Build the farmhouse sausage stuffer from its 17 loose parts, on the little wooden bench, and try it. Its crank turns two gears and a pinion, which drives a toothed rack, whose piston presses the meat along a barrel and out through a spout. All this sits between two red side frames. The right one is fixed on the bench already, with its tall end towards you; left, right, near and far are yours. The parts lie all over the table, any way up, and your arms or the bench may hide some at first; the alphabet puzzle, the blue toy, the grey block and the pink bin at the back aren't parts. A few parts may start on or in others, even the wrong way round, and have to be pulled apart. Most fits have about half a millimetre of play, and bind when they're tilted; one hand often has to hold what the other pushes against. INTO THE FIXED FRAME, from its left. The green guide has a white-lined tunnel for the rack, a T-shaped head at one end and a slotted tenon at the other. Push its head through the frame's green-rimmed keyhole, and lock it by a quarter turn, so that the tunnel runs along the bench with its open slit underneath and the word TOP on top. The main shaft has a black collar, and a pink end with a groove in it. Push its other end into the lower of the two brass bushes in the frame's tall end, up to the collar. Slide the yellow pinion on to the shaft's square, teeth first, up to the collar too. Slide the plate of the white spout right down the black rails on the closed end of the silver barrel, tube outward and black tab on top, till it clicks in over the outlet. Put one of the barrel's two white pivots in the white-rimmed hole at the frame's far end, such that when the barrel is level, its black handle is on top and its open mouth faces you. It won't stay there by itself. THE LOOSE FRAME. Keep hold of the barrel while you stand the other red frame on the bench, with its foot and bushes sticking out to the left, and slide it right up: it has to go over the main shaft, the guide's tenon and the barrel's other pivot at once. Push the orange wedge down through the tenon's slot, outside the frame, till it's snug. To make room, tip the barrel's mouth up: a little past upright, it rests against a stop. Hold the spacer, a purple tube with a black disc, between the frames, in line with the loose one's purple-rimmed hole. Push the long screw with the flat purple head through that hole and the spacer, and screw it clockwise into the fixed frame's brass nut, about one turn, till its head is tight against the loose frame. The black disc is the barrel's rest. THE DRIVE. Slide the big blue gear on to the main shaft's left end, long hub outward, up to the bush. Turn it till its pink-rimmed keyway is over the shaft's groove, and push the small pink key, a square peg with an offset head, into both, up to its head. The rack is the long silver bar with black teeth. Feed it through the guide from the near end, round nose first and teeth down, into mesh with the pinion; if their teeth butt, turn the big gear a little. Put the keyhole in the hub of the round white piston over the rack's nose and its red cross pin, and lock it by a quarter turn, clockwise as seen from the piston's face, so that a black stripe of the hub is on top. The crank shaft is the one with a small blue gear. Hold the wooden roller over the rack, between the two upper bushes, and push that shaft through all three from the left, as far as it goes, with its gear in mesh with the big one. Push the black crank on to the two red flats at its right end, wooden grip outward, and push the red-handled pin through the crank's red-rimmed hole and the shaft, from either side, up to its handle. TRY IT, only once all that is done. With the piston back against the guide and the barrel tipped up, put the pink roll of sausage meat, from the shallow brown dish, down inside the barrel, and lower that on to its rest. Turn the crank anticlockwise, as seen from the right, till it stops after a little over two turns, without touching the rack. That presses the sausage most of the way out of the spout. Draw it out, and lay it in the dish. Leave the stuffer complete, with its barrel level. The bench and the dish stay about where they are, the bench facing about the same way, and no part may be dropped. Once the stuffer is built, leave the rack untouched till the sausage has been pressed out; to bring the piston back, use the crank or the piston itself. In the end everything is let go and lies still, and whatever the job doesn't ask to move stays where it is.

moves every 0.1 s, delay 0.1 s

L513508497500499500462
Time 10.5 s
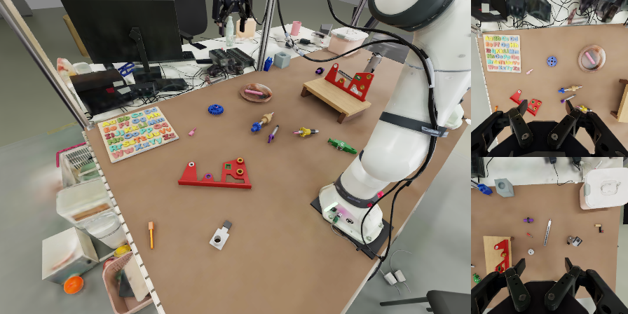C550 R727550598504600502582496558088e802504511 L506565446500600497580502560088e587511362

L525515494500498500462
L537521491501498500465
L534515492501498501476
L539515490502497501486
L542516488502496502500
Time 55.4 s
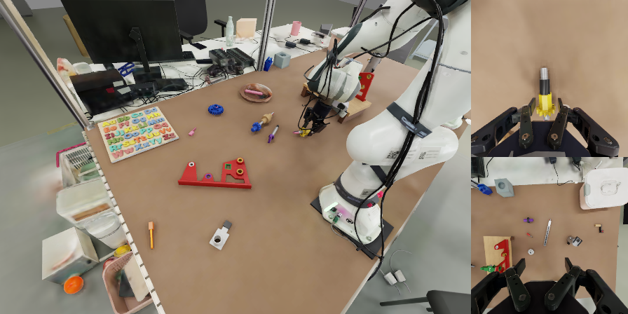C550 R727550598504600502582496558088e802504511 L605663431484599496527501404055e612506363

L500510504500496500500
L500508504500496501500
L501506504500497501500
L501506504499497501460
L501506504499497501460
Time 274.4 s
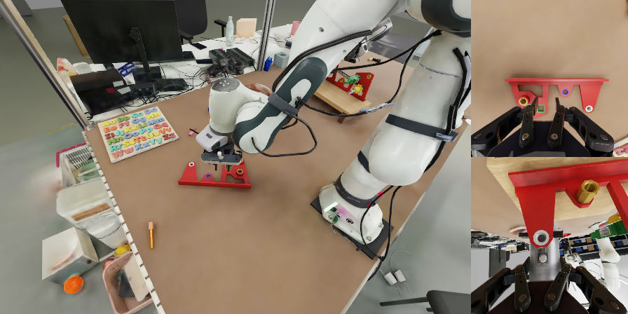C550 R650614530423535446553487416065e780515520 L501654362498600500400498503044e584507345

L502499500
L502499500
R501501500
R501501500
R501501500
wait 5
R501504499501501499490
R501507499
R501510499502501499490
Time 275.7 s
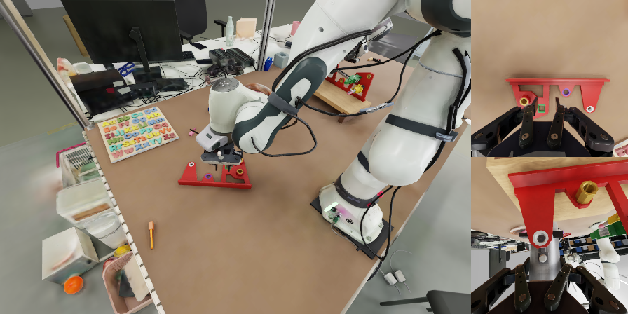C550 R651614530424535446553487416065e781515520 L501654362499600500400499503044e584507345

R500511500503502499490
R499511501503502499490
R499512501503501500490
R498512501503501500490
R498513502503501500490
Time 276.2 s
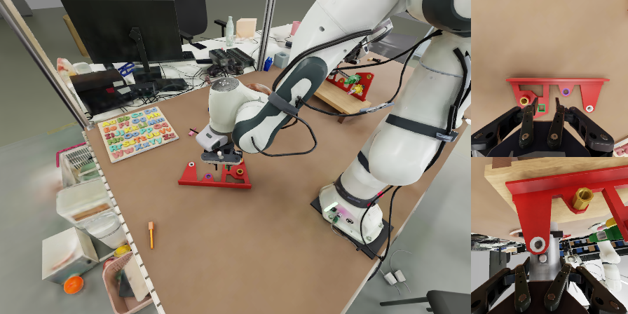C550 R652616529424537446552486416065e781515520 L501654362499600501400499503044e585507345

R497513503503501500490
R496513503503501501490
R495513503503501501490
R495514503
R495514503
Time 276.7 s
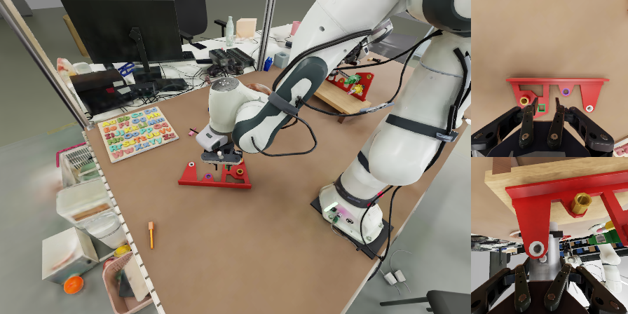C550 R653618529424537447552486416065e781515520 L501654362499600501400499503044e585507345

R495514504
R495513504
R495513504
R494512504
R494511504
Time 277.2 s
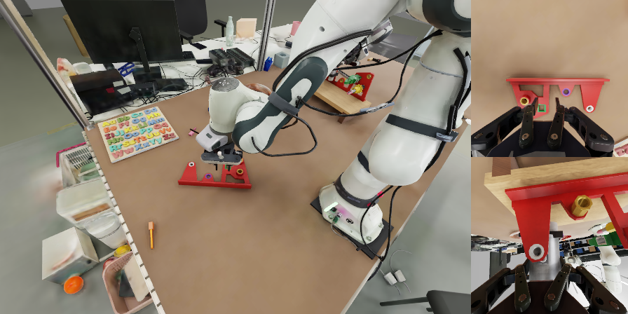C550 R653619529424537447552486416065e780516520 L501654362499600501400499503044e585507345

R494511504
R494511504
R494511504
R494511504
R495510504
R495507503
R495503503
R496501502
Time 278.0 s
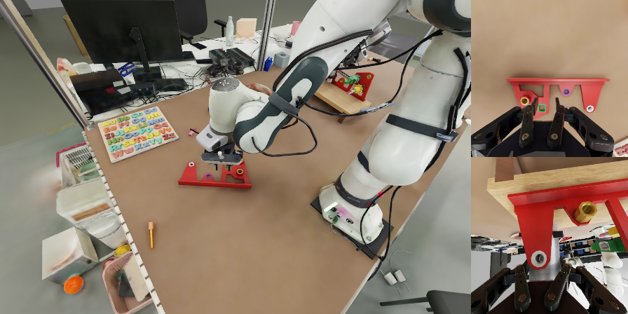C550 R652622529423538448552488415065e779517521 L501654362499600501400499503044e585507345

R496499501
R496498501
R496498501
R496498500
R496498500
R496498500
R496498500
R496498500
R496499500
R497499500
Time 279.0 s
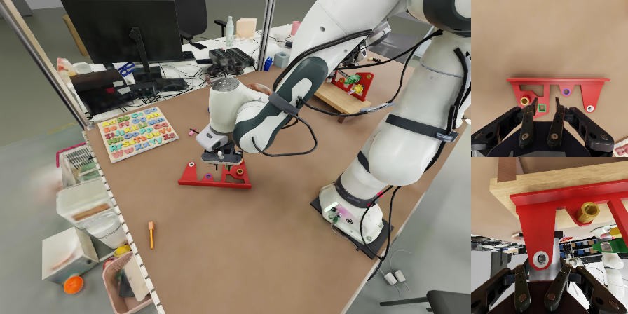C550 R652622530423538448551488415065e779517521 L501654362499600501400499503044e585507345

hold
hold
hold
hold
R500501500
R499501499
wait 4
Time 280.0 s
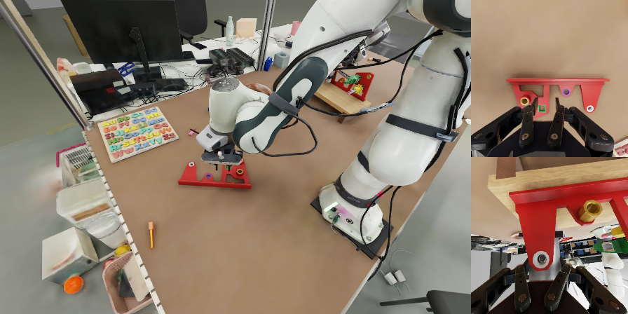C550 R651622530423538448552488415065e778517521 L501654362499600501400499503044e585507345

hold
R501500501
R503500502499500499490
R504500503
R505500503
R506500503
R506500502
R507500501
R508499501
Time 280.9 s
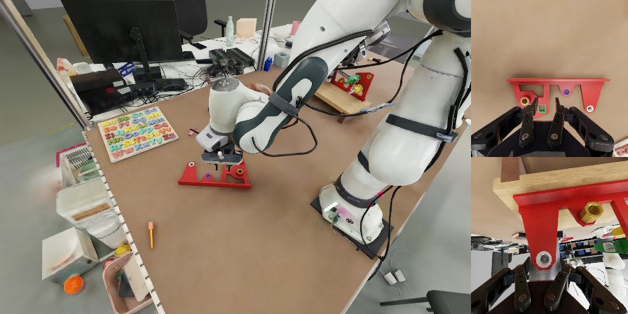C550 R651622531423538449551489415065e778517521 L501654362499600501400499503044e585507345

R508499500
R508499500
R508499500
R508499500
R508499500
R508499500
R507499501
R506499501
R505499501
R504499501
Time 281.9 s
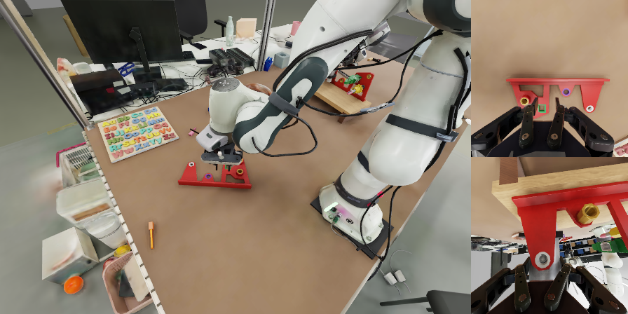C550 R652622531423537448552487415065e779517521 L501654362499600501400499503044e585507345

R503499501
R503500501
R503500501
R503500501
R503500501
R503500501
R502500501
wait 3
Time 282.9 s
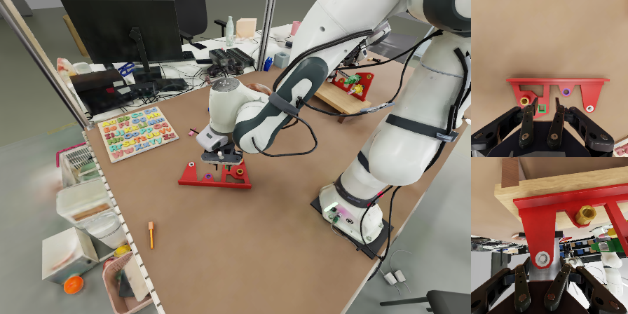C550 R654622531424538448552487415065e779517521 L501654362499600501400499503044e585507345

hold
L501510498
L503518496499500499500
L504524494
L502524495
L500523497
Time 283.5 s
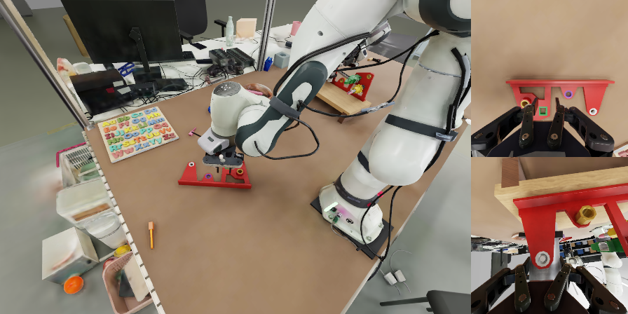C550 R654622531424538448552487415065e779517521 L503657361499600501400499503044e584507346

L498521499
L497519500
L497517500
L496516501
L496515501
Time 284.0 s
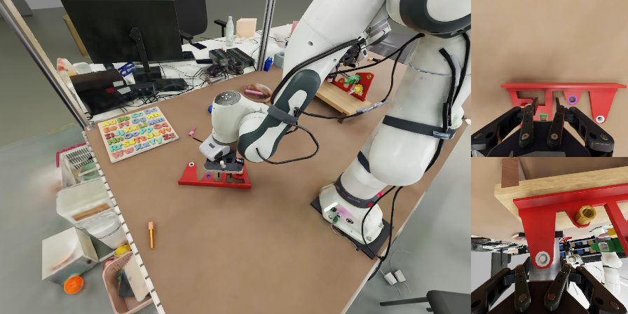C550 R654622531424538448552487415065e779517521 L503663360499600500400499503044e580509348

L496515501
L495513501
L495510502
L495508502
L494506502
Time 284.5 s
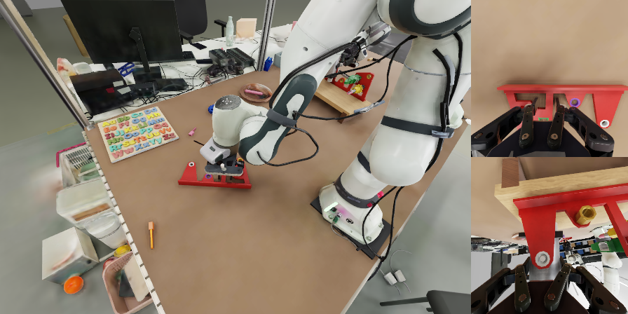C550 R653622531424538448552487415065e779517521 L504666360499600500400499503044e578511350

L494505502
L494505502
L494505502
L494505502
L494505502
L495504502
L497503501
L498501501
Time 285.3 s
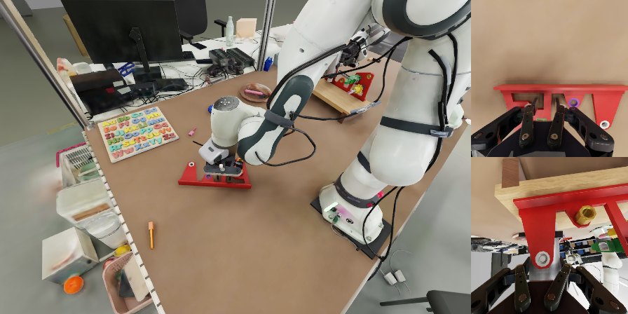C550 R653622531424538448551487415065e779517521 L503667360500600500400500503044e576512351

hold
hold
hold
L500500500499500500460
L500500500499500500460
L500500500499500500460
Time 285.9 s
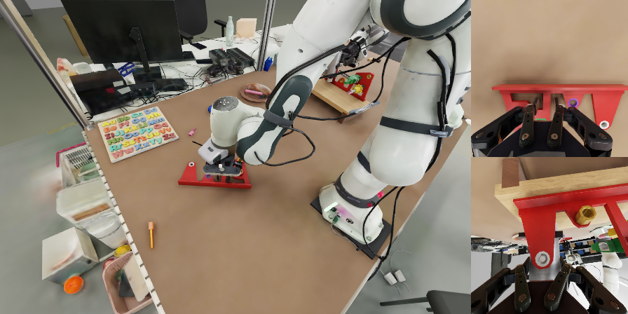C550 R653622531424538448551487415065e779517521 L502667360499600500400499503035e576512351

L500500500499500500471
L500500500499500500480
L500500500499500500482
L500500500499500500482
L500500500499500500482
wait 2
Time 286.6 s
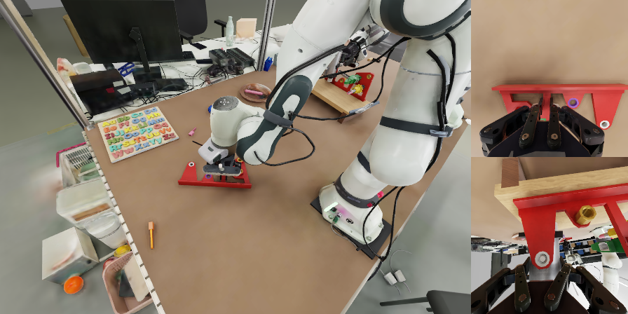C550 R653622531424538448552487415065e779517521 L502667360499600500400499504018e576512351

hold
hold
hold
hold
hold
